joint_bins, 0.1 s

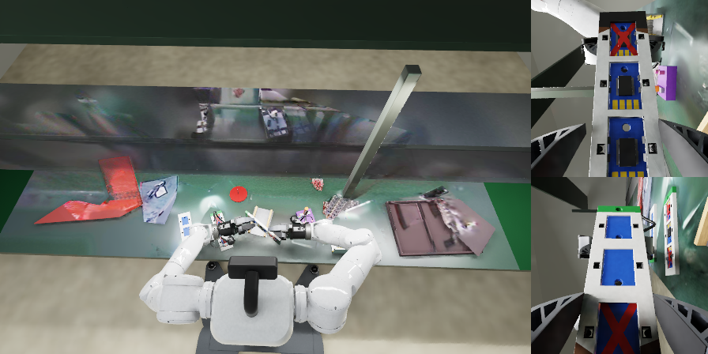R joints -30 -51 -36 -63 124 27 73, 335 -47 137, -4 100 0, 0 0 -100, 62. L joints 83 -56 -59 -73 88 -50 42, 384 43 142, 27 -96 1, 0 -1 -100, 76. Camera -96 -41 1377, 51 2 -86, 3 -100 -1

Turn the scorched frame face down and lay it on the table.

132 129 126 131 113 114 131 134 138 138 119 110 115 128 100 217
